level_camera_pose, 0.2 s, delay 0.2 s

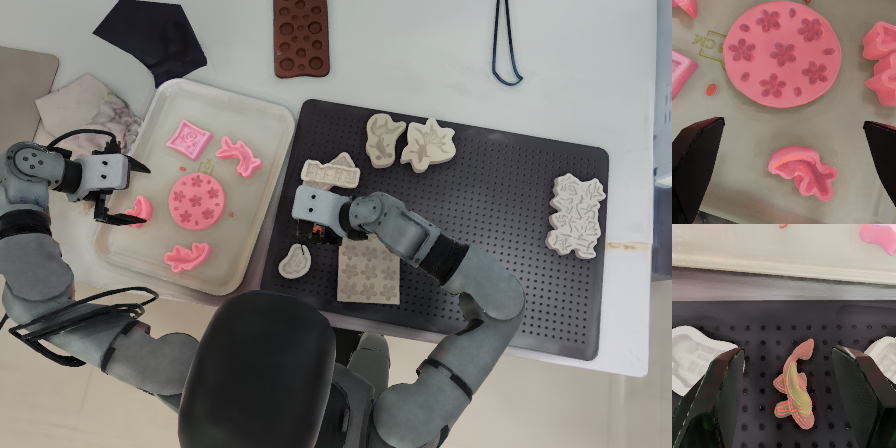R -49 713 164, -69 72 11, 19 3 98, 47. L -324 693 203, 58 82 -1, 1 -2 -100, 81. Camera 774, 0 98 22, 100 0 0
R488678291431572511519503598047 L419673301558582499501498400081

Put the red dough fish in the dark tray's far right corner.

R495678291431571513521502598047
